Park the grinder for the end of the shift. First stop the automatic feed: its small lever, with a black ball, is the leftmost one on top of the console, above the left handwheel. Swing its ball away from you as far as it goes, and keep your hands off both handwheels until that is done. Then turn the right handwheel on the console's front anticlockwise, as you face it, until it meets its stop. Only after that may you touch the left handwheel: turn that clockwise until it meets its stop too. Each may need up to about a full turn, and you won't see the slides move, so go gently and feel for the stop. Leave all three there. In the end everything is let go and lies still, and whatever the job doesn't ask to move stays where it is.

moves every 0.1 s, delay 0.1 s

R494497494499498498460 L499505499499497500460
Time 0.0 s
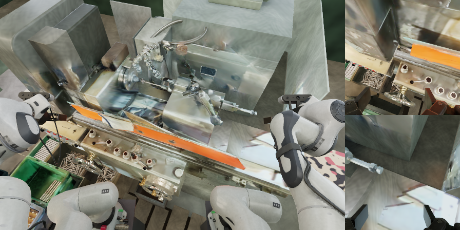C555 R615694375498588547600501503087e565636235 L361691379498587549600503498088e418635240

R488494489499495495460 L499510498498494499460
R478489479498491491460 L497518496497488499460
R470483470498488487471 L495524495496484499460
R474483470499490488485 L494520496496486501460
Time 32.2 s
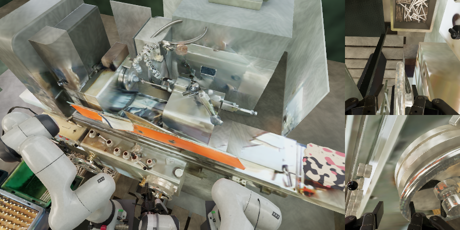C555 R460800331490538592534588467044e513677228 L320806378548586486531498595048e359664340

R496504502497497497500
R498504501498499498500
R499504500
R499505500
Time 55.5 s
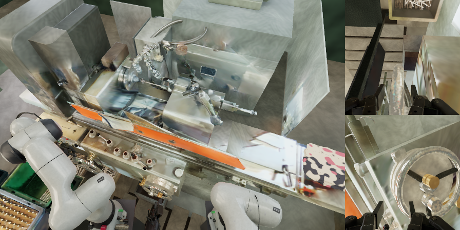C555 R476797309516529595455587481044e526679218 L329821376557580483530499595039e355676343

L501499499499500500487
L501499499499500500495
L501499499499500500495
L501499499499500500495
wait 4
L501495499500500501490
L501491499
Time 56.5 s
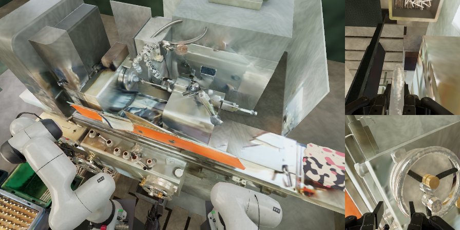C555 R476797309516529594455587481044e526679218 L329821376557580483530499595023e355676343

L502487499500500502490
L502483499501499503490
L502479499501499503490
L503477499502499504490
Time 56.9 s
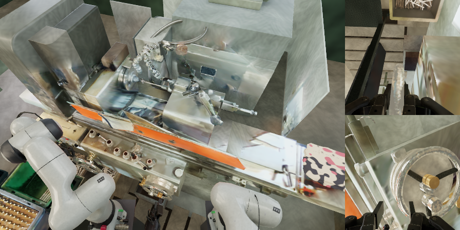C555 R476797309516529594455587481044e526679218 L329820376557580482531500595023e356675343

L504476499502499504490
L505475498503499505490
L506475498503499506490
L506475498504499506490
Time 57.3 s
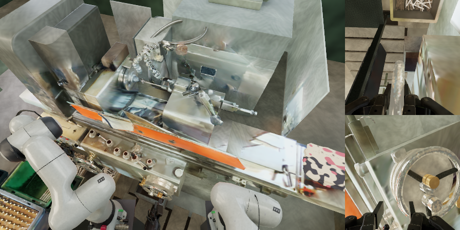C555 R476797309516529594455587481044e526679218 L329817376555582483531500595023e357671343

L507474498504499506490
L507475498504499505490
L508475497504500505490
L509476497504500505490
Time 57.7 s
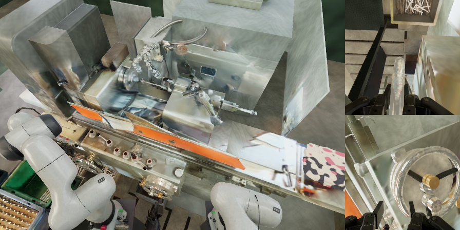C555 R476797309516529594455587481044e526679218 L330814376551585484531499595023e360665342

L510476497504500505490
L511476496504500505490
L512475496504500505490
L512476496504500505490
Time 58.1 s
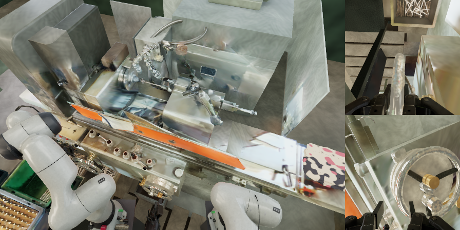C555 R476797309516529594455587481044e526679218 L331810375547587485531499595023e363660341

L513477496505500505490
L514477495505500505490
L515478495505500505490
L516478495505500505490
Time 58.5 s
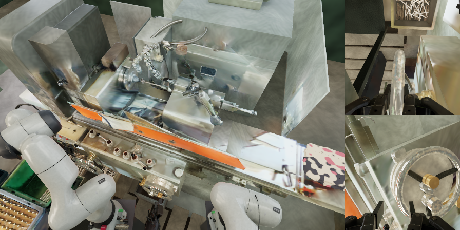C555 R476797309516529594455587481044e526679218 L332807374544589487531499595023e366655339

L516478495505501505490
L516478495504501504490
L517479494504501504490
L518480494504501504490
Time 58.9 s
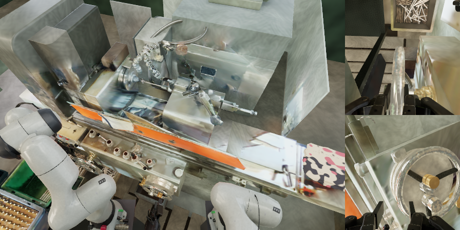C555 R476797309516529594455587481044e526679218 L335804374540591489531498595023e369650338

L519481494504501504490
L520481493504501505490
L521481493504501505490
L521481493504501504490
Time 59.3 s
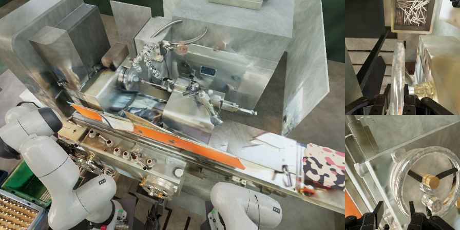C555 R476797309516529594455587481044e526679218 L337802373536593490532498595023e372646336

L522482493504501504490
L522483492503501504490
L523484492503501504490
L523485492503501504490
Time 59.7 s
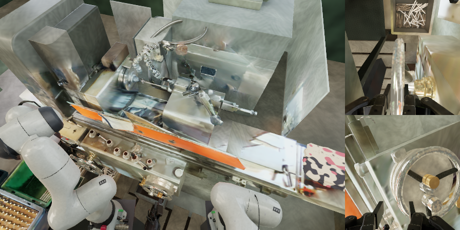C555 R476797309516529594455587481044e526679218 L340800372532594492532497595023e375642334

L524485492503501504490
L524486492503501504490
L525487492503501504490
L525488492502500504490
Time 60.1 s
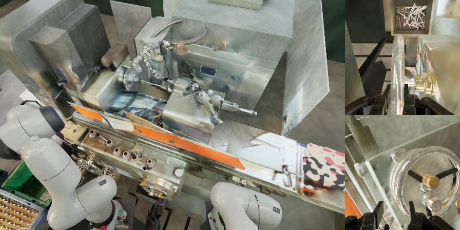C555 R476797309516529594455587481044e526679218 L342799371528596493534497594023e378639332

L526489491502500504490
L527489491502500504490
L527490491502500504490
L527490491502500503490
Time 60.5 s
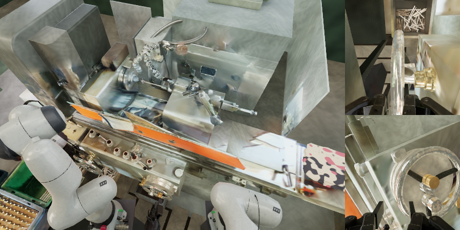C555 R476797309516529594455587481044e526679218 L345798370524597494534497594023e381636331

L527492491502500503490
L527493491502500503490
L528494491502500504490
L529494490502500504490
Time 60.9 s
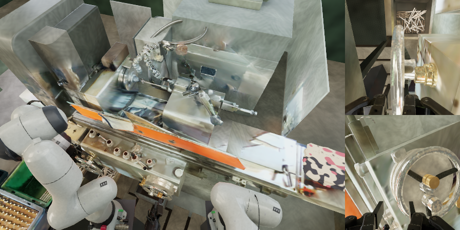C555 R476797309516529594455587481044e526679218 L349797368520598495535498594023e384634330

L530495490502500503490
L529495490502500503490
L529497490502500503490
L528498491502500503490
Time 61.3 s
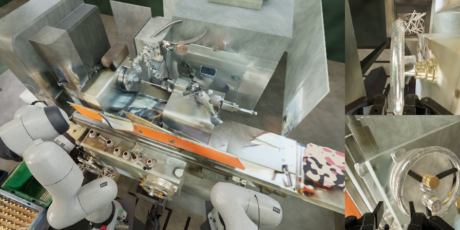C555 R476797309516529594455587481044e526679218 L352797367516599496535498594023e386633329

L529499491502500503490
L529500490501500503490
L529501490501501503490
L528501491501501503490
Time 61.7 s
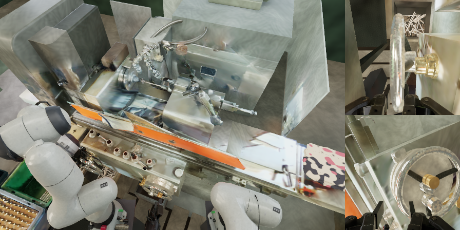C555 R476797309516529594455587481044e526679218 L355797366513599497535498594023e388632328

L527502491501501503490
L526503492501500504490
L525504492502500504490
L525505492502500504490
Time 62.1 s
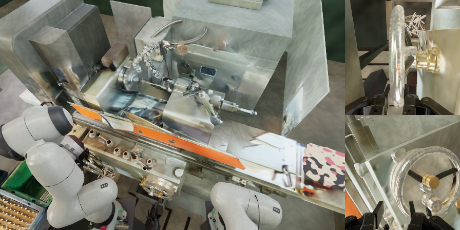C555 R476797309516529594455587481044e526679218 L359799364510599498535498594023e390632329

L525506492501501504490
L524506493501501503490
L522506493501501503490
L521506494
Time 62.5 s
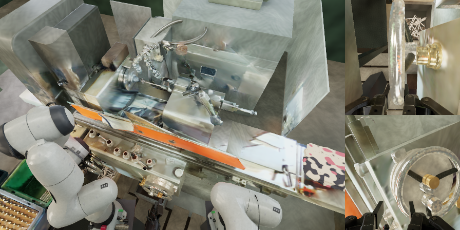C555 R476797309516529594455587481044e526679218 L362800363506600499535499594023e390632330

L520506494501501503490
L519506494
L518506495
L517506495501501502490
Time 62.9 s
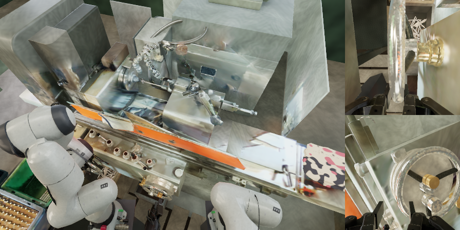C555 R476797309516529594455587481044e526679218 L365802362503600500534499594023e391633331

L517506495
L516507495501501503490
L516507495
L515507496
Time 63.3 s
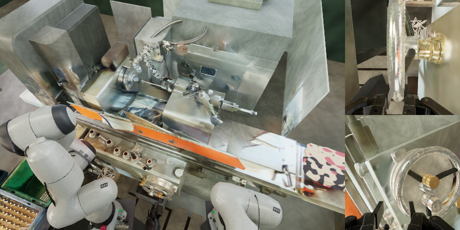C555 R476797309516529595455587481044e526679218 L366803362501600501535499594023e390634333

L515508496501501502490
L515508496
L514508496501500503490
L514508496
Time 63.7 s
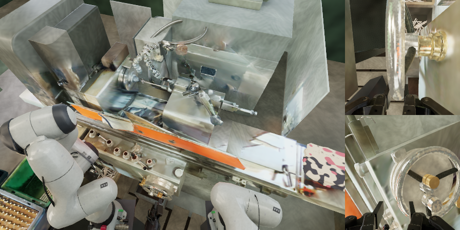C555 R476797309516529595455587481044e526679218 L368805361498600501535500594023e389636335

L513509496501500503490
L513509497501500503490
L512509497501500503490
L512509497502500503490
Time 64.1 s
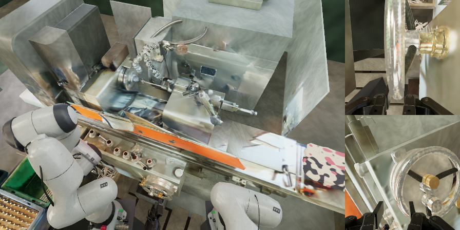C555 R476797309516529595455587481044e526679218 L369807360496600501535500594023e389638337

L510506498
L509504498
L508502498
L507501499
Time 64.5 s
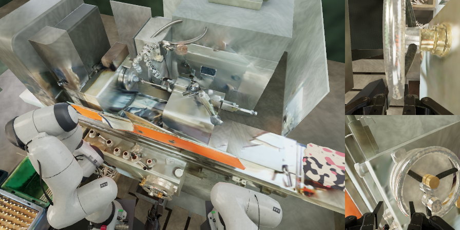C555 R476797309516529595455587481044e526679218 L371809360494600502534500594023e387640340

L506500499
L506500499
L506500499
L506499499
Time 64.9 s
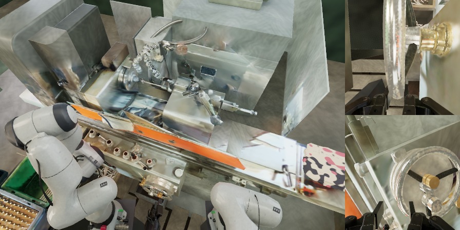C555 R476797309516529595455587481044e526679218 L371809360493600503534500594023e386641340

L505498499
L505498499
L505498499
L505498499
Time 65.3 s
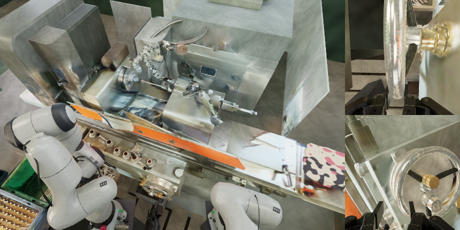C555 R476797309516529595455587481044e526679218 L371810360493600503534499594023e385641340

L506494499500502501525
L507490498500502502525
L505477499500502500525
L498464500499501499515
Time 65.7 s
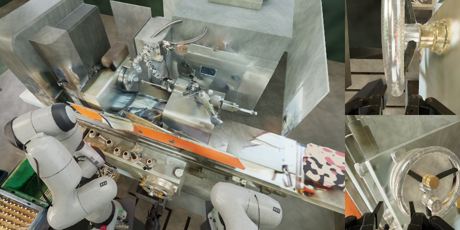C555 R476797309516529595455587481044e526679218 L373810360494600503535499594039e386640339

L481451505499500494500
L467441510498501490500
L457443517499502488500
L454449522501502487500
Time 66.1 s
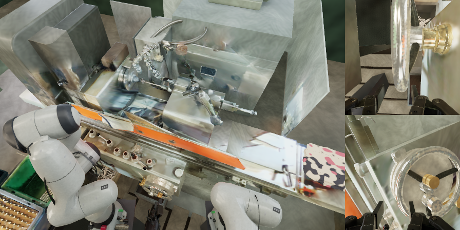C555 R476797309516529595455587481044e526679218 L369802359500600498533502594048e393633333

L458462520501503489500
L455476517499503489500
L451486516498503489500
L450491514498503490500
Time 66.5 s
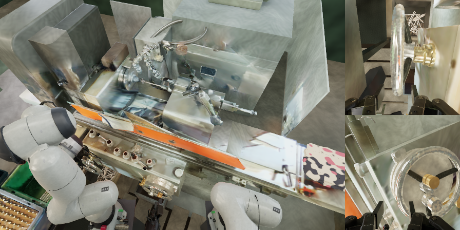C555 R476797309516529595455587481044e526679218 L360792365514599498532497595048e394628325

L444499514497503490500
L442506512496502490500
L444509511496502490500
L444516511495502490500
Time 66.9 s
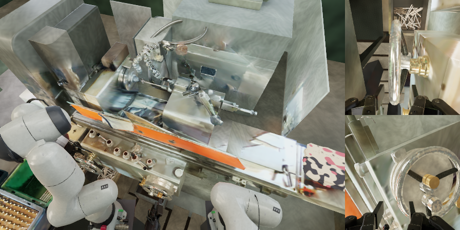C555 R476797309516529595455587481044e526679218 L349791370526596497531494595048e388632328

L445519511495503490500
L449519510496503491500
L456521508496503492500
L463520506497503494500
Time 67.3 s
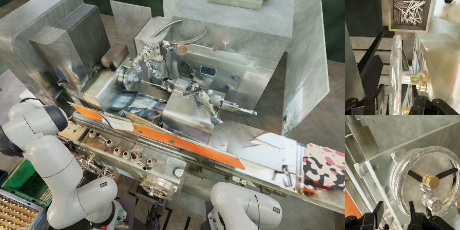C555 R476797309516529595455587481044e526679218 L339797373537593493529495596048e378642336

L469517506498502495500
L475510505499503497500
L482505503499502498500
L487502501
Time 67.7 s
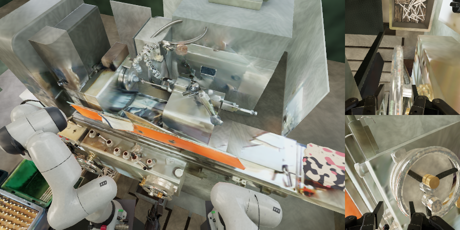C555 R476797309516529595455587481044e526679218 L334804375542590490529497596048e372651341

L490500500
L491499499501502499500
L491499499
L492499499
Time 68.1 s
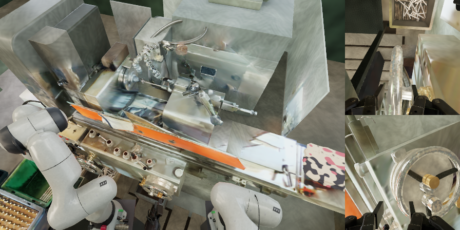C555 R476797309516529595455587481044e526679218 L335806375543589489530497595048e371653343

L492499499
L490497499
L488496499
L487494500
